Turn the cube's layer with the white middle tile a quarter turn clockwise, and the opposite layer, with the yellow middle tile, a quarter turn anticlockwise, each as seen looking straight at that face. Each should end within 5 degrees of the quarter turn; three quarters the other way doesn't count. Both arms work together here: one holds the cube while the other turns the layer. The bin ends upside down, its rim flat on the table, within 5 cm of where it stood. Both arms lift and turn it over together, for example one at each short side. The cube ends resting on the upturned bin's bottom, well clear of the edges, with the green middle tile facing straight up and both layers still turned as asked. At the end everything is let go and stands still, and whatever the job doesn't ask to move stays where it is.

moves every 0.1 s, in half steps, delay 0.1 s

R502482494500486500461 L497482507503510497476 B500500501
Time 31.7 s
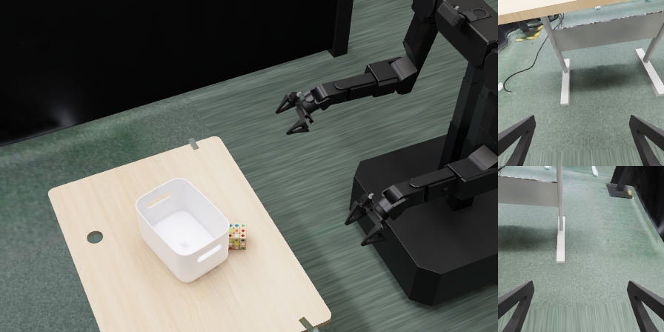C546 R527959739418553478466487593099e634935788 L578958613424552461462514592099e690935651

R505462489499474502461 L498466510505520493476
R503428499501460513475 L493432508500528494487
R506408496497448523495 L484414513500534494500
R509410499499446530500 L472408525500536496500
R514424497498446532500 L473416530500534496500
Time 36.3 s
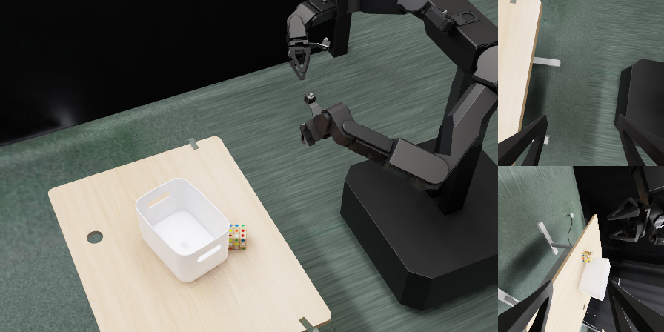C546 R541892723509544411495411456058e582877827 L545898660473587542585501553074e624881607

B519503502
B519504502
B520504502
B520503502
B520503502
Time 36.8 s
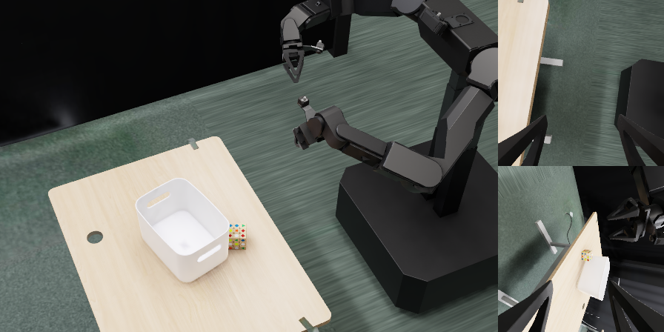C546 R536892719510544411496411456058e576877824 L541898656472587542584501554074e620881604

B520503502
B520503501
B520503501
B520503502
B520503502
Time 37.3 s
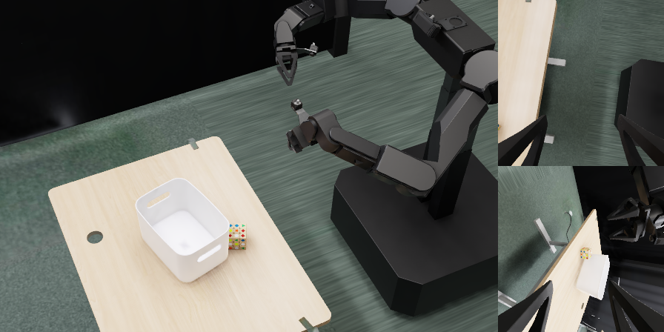C546 R530892716510544411496411456058e570877821 L535898653472587542584501554074e615881601

B520503502
B520503502
B520503502
B519504502
B519504501
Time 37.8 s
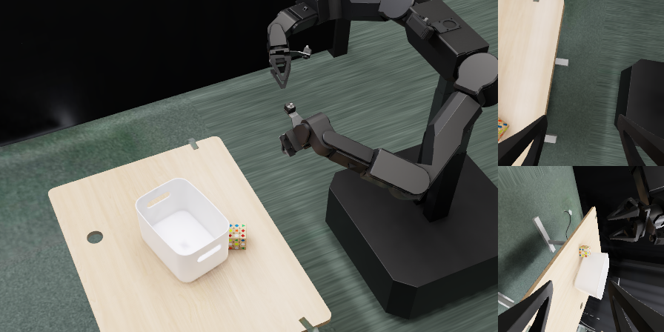C546 R525892712510544411496411455058e565877817 L530898649472587542584501555074e610881598

B519504501
B520503502
B520503502
B520503502
B520503502
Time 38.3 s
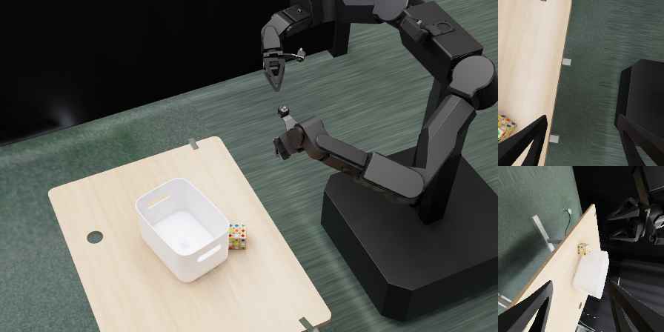C546 R520892709511544411496411455058e559877814 L526898646472587542584501555074e605881594

B520503502
B520503501
B520503501
B520503502
B520503502
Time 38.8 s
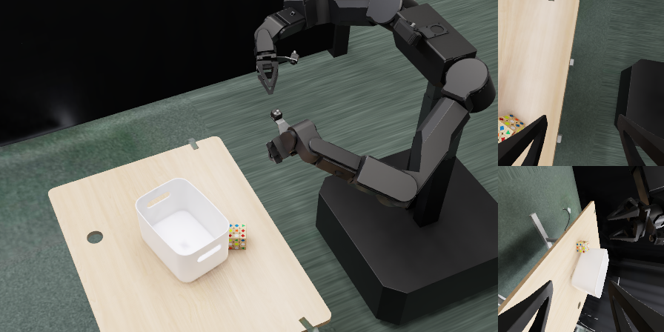C546 R515892705511544411496411455058e553877810 L520898642472587541583501555074e600881591

B520503502
B520503502
B520503502
B520503501
B520503501
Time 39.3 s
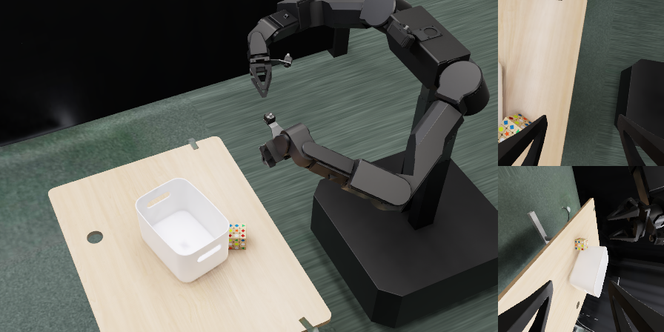C546 R510892701511544411497411455058e548877807 L515898639472587541583501556074e596881588

B519504502
B519504502
B519504502
B520503502
B520503502
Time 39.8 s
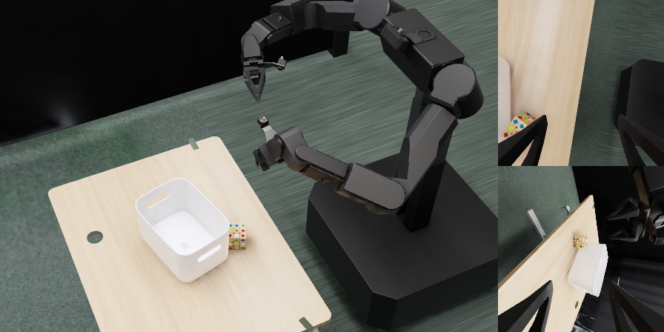C546 R505892698512544411497411455058e542877803 L511898635471587541583501556074e591881585

B520503502
B520503501
B520503501
B520503502
B520503502
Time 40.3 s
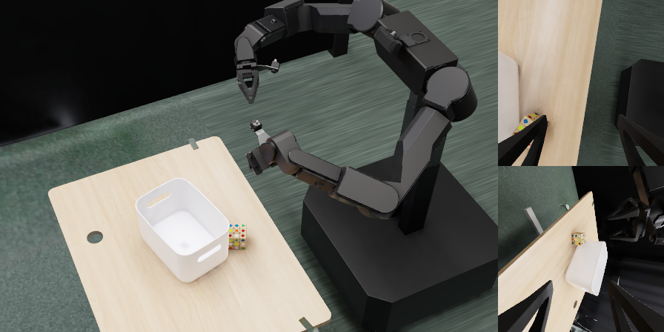C546 R499892694512544411497411455058e537877800 L506898632471587541583501556074e586881581

B520503502
B520503502
B520503502
B520503502
B520503502
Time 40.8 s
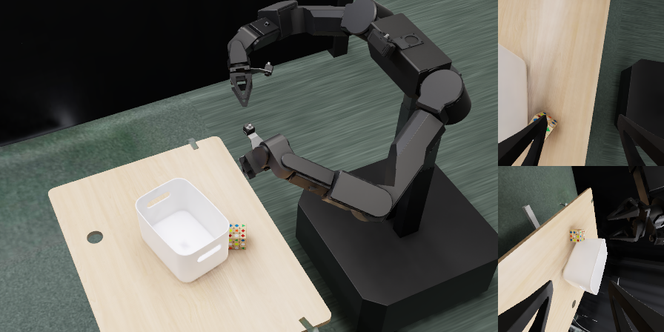C546 R494892691513544411497411455058e531877796 L501898628471587541582501557074e582881578

B520503501
B520503501
B519503501
B519503502
B519503502
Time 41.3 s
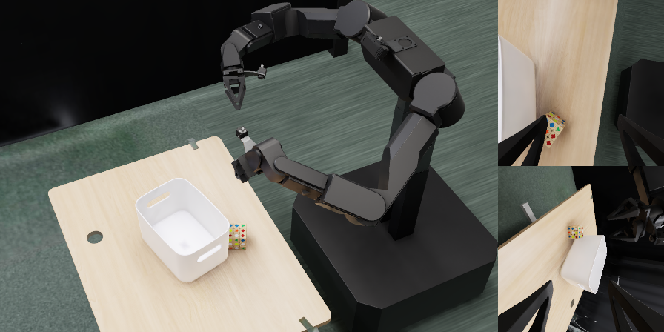C546 R489892687513544411497411455058e525877793 L496898624471587541582501557074e577881575

B520504502
B520504502
B520504502
B520503502
B520503502
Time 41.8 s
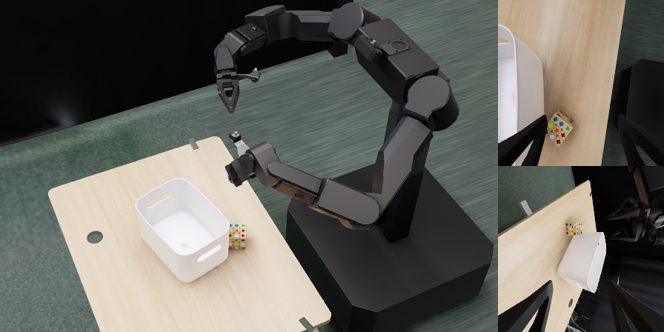C546 R484892683513544411497411455058e520877789 L491898620471587541582501557074e572881571

B520503501
B520503501
B520503502
B520503502
B520503502
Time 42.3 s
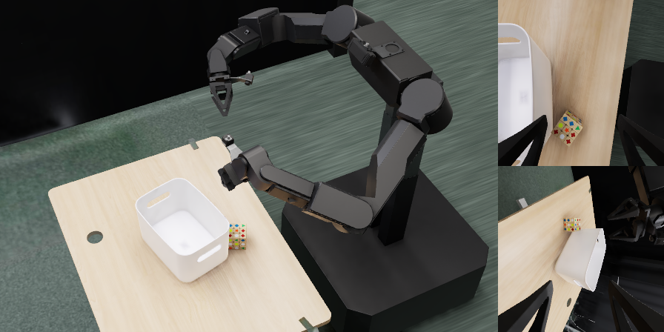C546 R479892679514544411498411455058e514877786 L486898617471587541582501558074e568881568

B520503502
B520503502
B520503501
B520503501
B520503502
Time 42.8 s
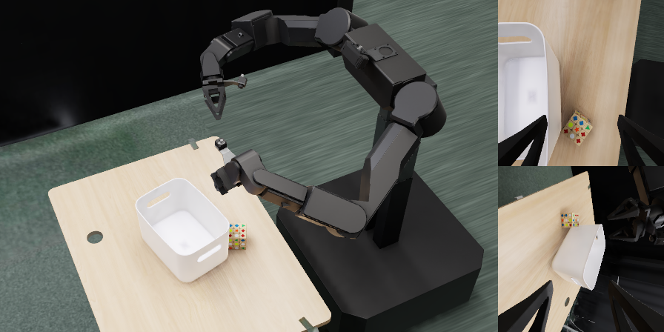C546 R474892676514544411498411455058e509877782 L481898613470587541582501558074e563881565

B519503502
B519503502
B519503502
B520503502
B520504502
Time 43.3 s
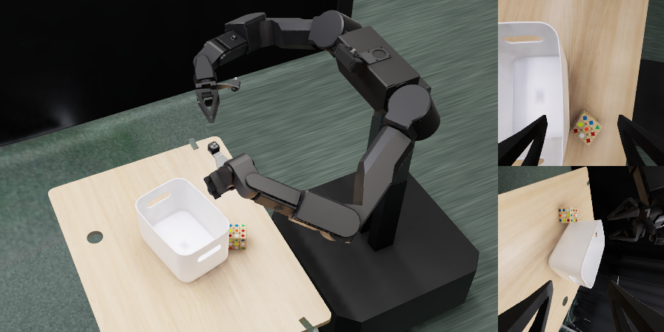C546 R469892672514544411498411455058e503877779 L477898609470587540581501558074e558881561

B520504502
B520504502
B520503501
B520503501
B520503502
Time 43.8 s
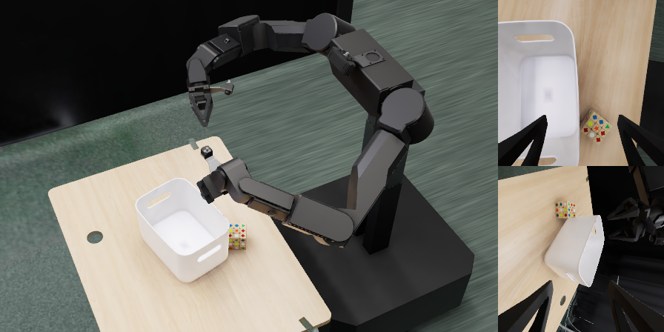C546 R464892668515544411498411455058e498877775 L472898605470587540581501559074e554881558

B520503502
B520503502
B520503502
B520503501
B520503501
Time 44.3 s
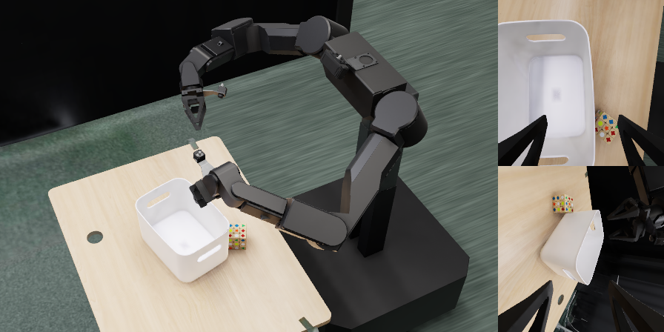C546 R458892664515544411498411455058e492877771 L467898602470587540581501559074e549881554

B520503502
B520503502
B520503502
B520503502
B520503502
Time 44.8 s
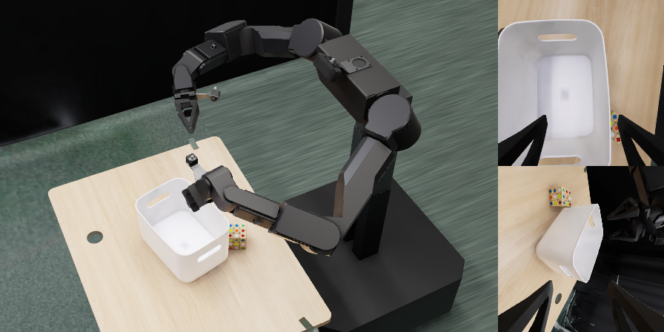C546 R453892660515544412499411455058e487877767 L462898598470587540581501559074e545881551

B520503502
B520503502
B520503502
B520503502
B519503501
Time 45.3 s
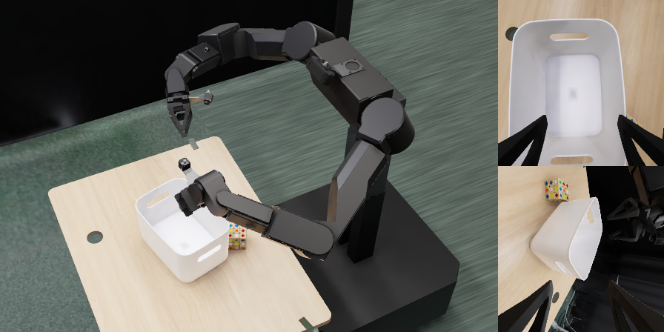C546 R448892656516544412499411455058e481877764 L457898594470587540580501560074e540881547

B519503501
B519503502
B520504502
B520504502
B520504502
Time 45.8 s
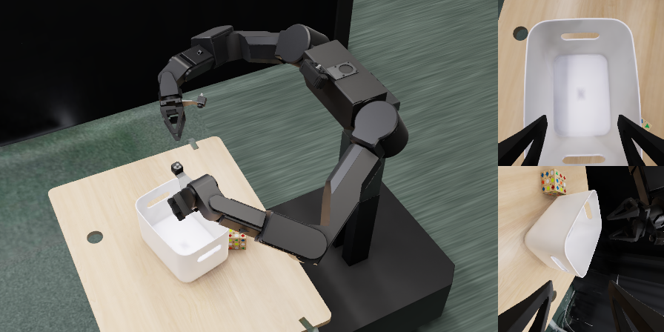C546 R443892653516544412499411455058e476877760 L453898590469587540580501560074e536881544

B520503502
B520503502
B520503501
B520503501
B520503502
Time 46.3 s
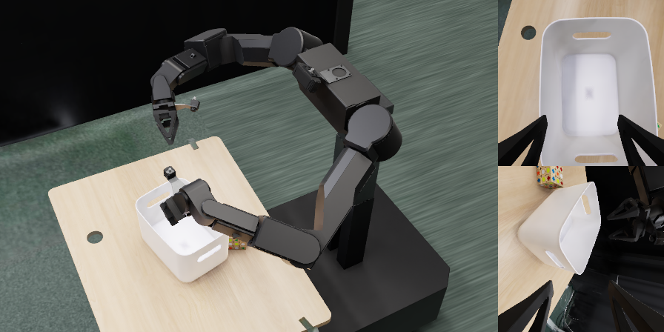C546 R438892649517544412499411455058e470877756 L448898586469587540580501560074e531881540

B520503502
B520503502
B520503502
B520503502
B520503501
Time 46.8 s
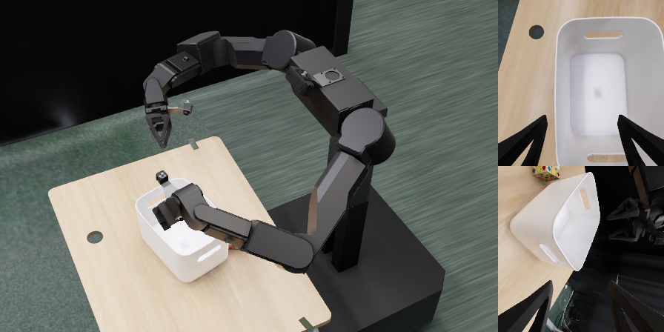C546 R433892645517544412499411455058e465877752 L443898582469587539580501561074e527881537

B515503501
B510502501
B505502500
hold
hold
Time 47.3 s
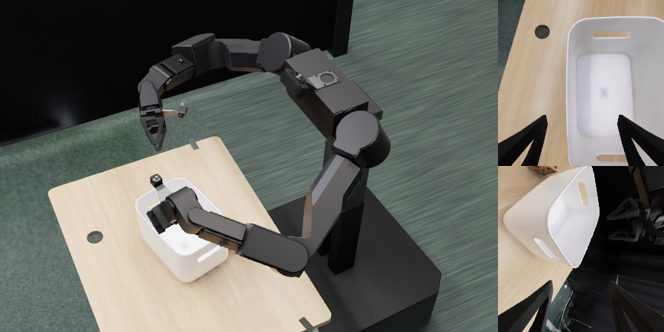C546 R430892642517544412499411455058e461877750 L440898580469587539579501561074e524881534

hold
L497508494
L494516490
L489532483e501476489
L485546481e502472488
L493554471494496495500
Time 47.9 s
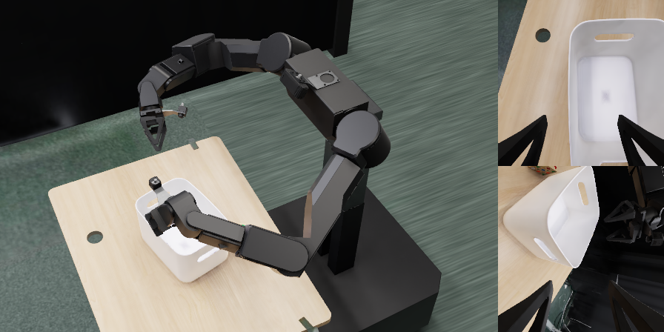C546 R430892642517544412499411455058e462877750 L438902579468585542580501560074e524879534

L492548480497494496500
L498536495e500488496
L502540501e500486496
L505538494
L499520493
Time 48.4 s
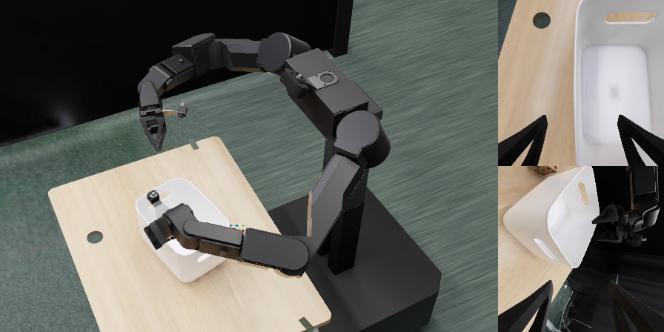C546 R430892642517544412499411455058e462877750 L437911577469586540579500561074e524877532

L500520496
L501522498
L503524499
L504526502e498496499
L504530505e500498500
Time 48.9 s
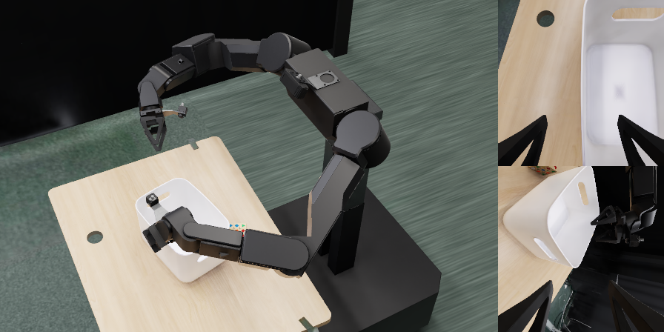C546 R430892642517544412499411455058e462877750 L436913576467586540579502562074e524876532

L506526497
L500512496498500499460
L502510496498500499460
L503508499501500498460
L503508499501500498460
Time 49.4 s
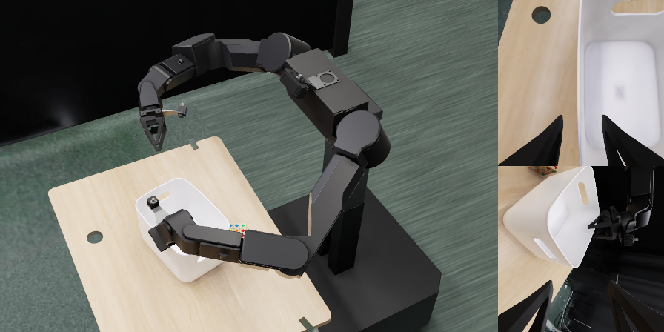C546 R430892642517544412499411455058e462877750 L437916576468586539579501561032e524876532

L503508499501498498476
L503506499501500498494
L503504499
L503504499
hold
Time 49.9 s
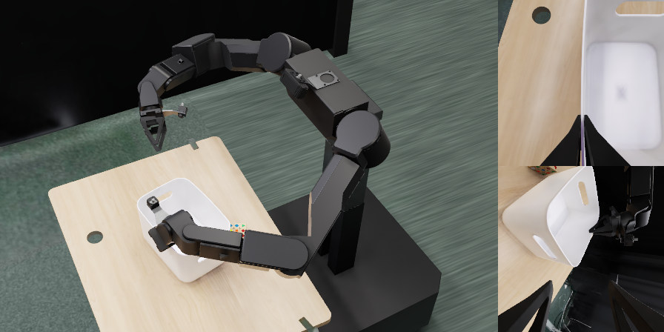C546 R430892642517544412499411455058e462877750 L436916576468586540579501561003e524876532

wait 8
L495502504498508499497
L490502506498514499497
L486502504498510499497
L486502509498510499497
L486502513498514499497
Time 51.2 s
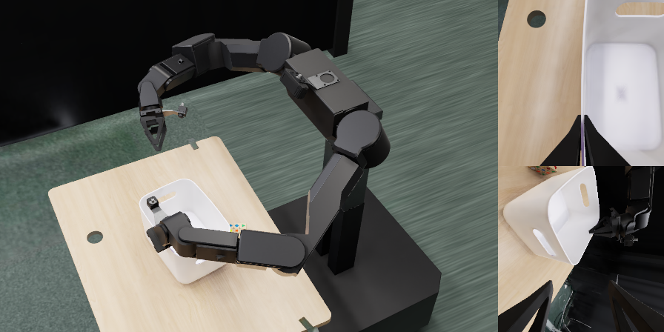C546 R430892642517544412499411455059e462877750 L436916576471586543583501555003e521875533

L483502516498516499497
L483502516496512498497
L485502515496510498497
L491502513496506498537
L494502511496502500537
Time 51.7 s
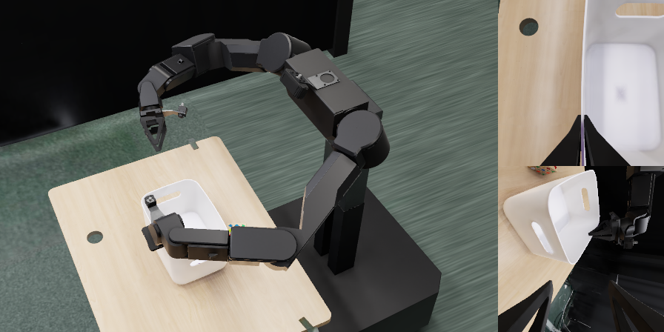C546 R430892642517544412499411455059e461877750 L434917577476586545588500547007e517872536

L495494513499502502528
L493488517503504504509
L493488517
L493488514
L495492509
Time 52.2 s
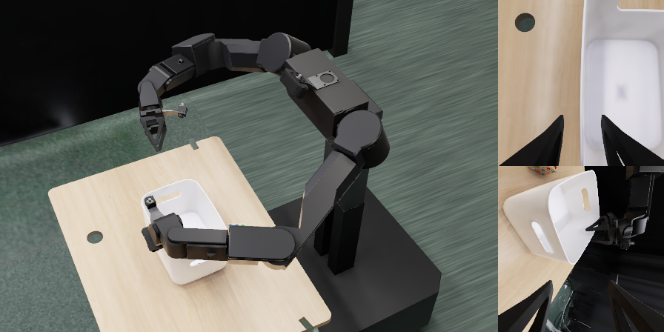C546 R430892642517544412499411455059e461877750 L434918578477587544589500546038e516872537

L498492504
L499494502
L497496501
L499496502
L500496500
L500496500
L500496500
L502476501
L504456500
L519426490
L535404473
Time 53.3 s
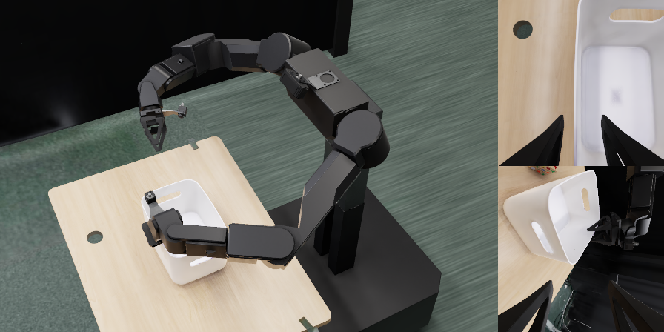C546 R430892642517544412499411455059e461877750 L435913580478586546589498545039e517871536

L545416461496506529521
L549436467495516552521
L562450476503522556512
L567464476501524555500
L569468471500526552500
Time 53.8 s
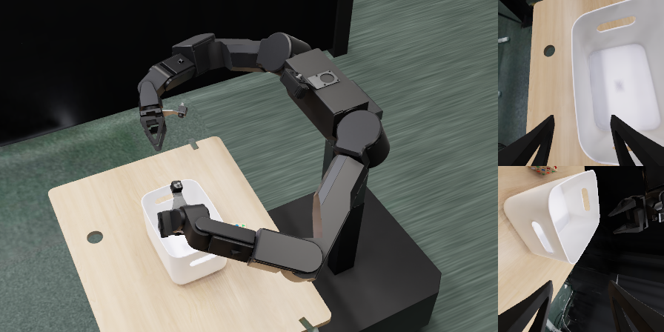C546 R430892642517544412499411455059e462877750 L445897572456576547589531534058e533872525

L570466466495526552500
L568468461494526551500e589564499
L569472464494530551500e590548497
L571478458486530549500
L573482464482532547500
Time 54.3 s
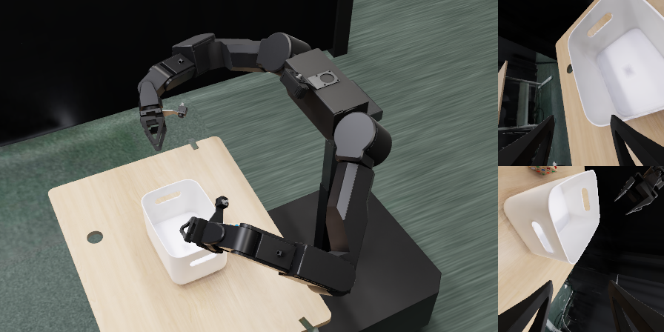C546 R430892642517544412499411455059e462877750 L459891562438553558570571510058e555886523

L571504456471532539500
L563526456470532532500
L546530468477526522500
L532530474484516514500
L514520482490506506500
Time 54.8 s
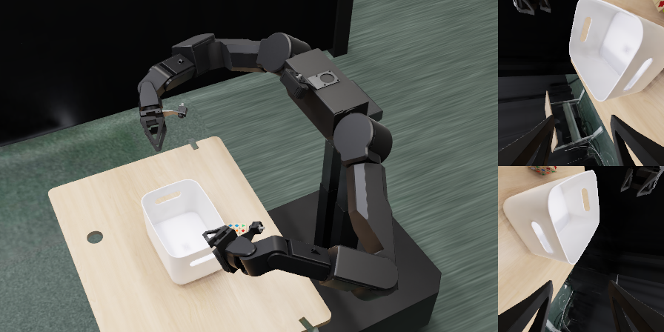C546 R430892642517544412499411455059e461877750 L471888552437543565537590477058e577877517

L510518485
L506514489
L506512489
L506512489
L506512489
L505510491
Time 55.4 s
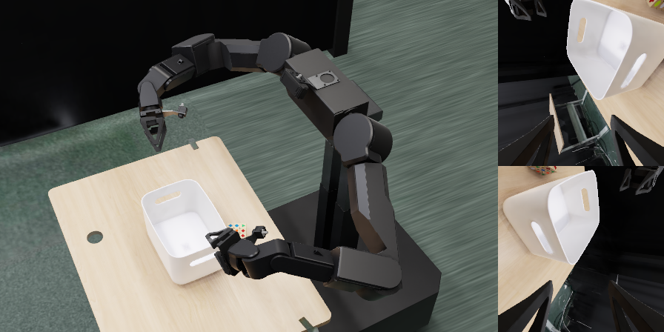C546 R430892642517544412500411455059e461877749 L472890551437543565535590474058e579876517

L502506496
hold
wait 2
R499504497488492514500 L500504500498506517500
R500506496476486528500 L499508502493514535500
R502530496472484531500 L501522503491518543500
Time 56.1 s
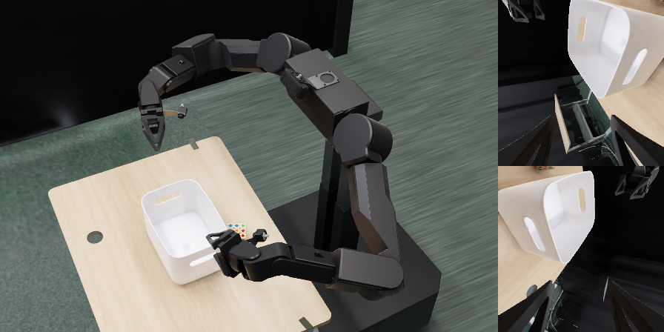C546 R431890641518539410511408463059e462878749 L473891551436539566525592470058e580878518

R496540495471482534500 L496520503489520551500
R491544491471480534500 L491522504489520551500
R491546486470480536500 L486528509487522550500
R488550485473482538500 L485530508486522549500
R486556484476482537500 L483532502484522548500
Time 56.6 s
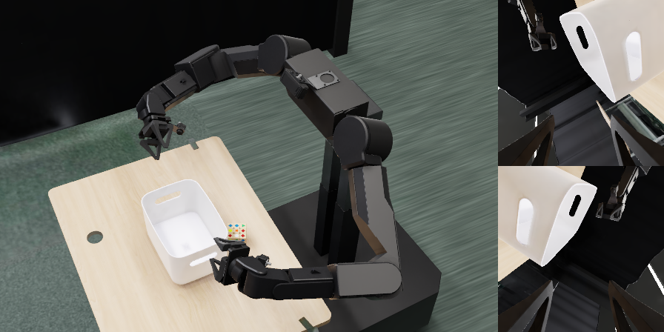C546 R433895638528521406554416497059e465889746 L473898554439521576474586455058e580889523

R484556483478482538500 L485538503480522546500
R483560480481484540500 L481540501478520545500
R484556478482484543500 L478536502477520544500
R483550477483484545500 L474534502474518545500
R479544475485486546500 L470524500470518548500
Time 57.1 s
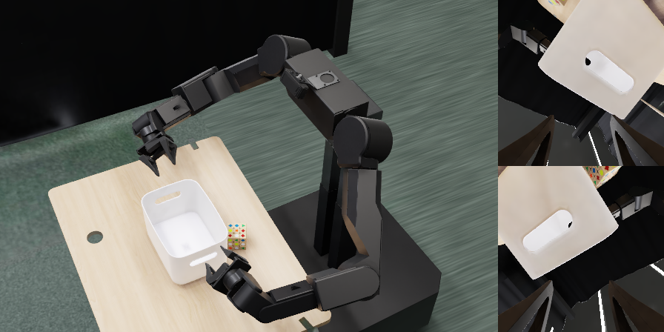C546 R436908634541518411582449527059e465902733 L473911558452518586431554451058e568901530

R481546476486486547500 L470524500469518547500
R484544475486488547500 L470524502469514542500
R484540474487490545500 L470488505468512540500
R487516482491496520500 L476482503486506527500
R486498488496504500500 L480480496497502514500
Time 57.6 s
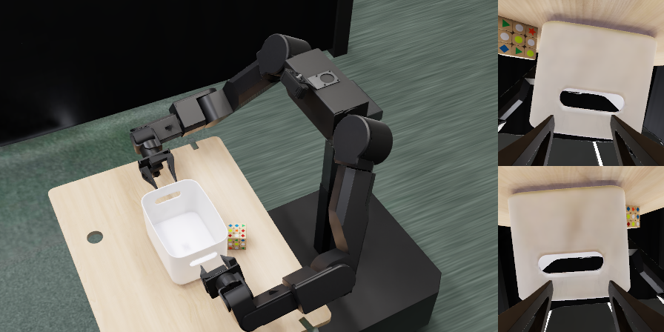C546 R436920629544529415589492544059e464910718 L470920561459529587412512454058e556906536

R487502502e489508508 L486498497501500507500
R493508505 L490506497502500505500
R498512504500496513500 L488486501494502511500
R500508500498496512500 L488484501493502512500
R494494494 L488484501498502512500
